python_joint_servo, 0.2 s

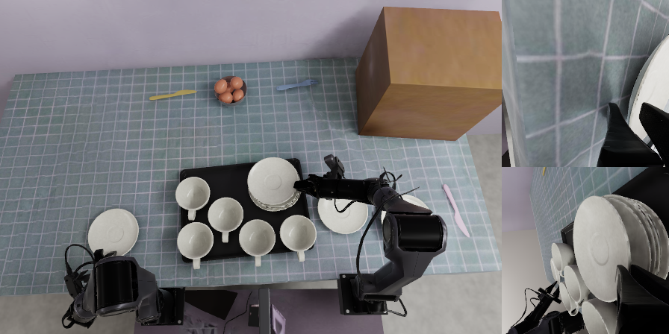R joints -5 98 -35 86 58 -55, 297 -138 92, 29 80 -53, -17 -50 -85, 7. L joints 99 73 -14 -57 55 49, 122 430 22, 64 5 -77, 77 7 64, 28. Camera -7 5 1033, 37 0 -93, -5 -100 -2
right.servo_j([-0.083, 1.710, -0.619, 1.505, 1.014, -0.968])
right.gripper.move(0.007)
left.servo_j([1.722, 1.273, -0.241, -0.996, 0.966, 0.855])
left.gripper.move(0.028)

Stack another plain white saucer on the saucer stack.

right.servo_j([-0.041, 1.683, -0.635, 1.425, 0.921, -0.844])
right.gripper.move(0.014)
left.servo_j([1.713, 1.277, -0.238, -1.011, 0.961, 0.862])
left.gripper.move(0.000)
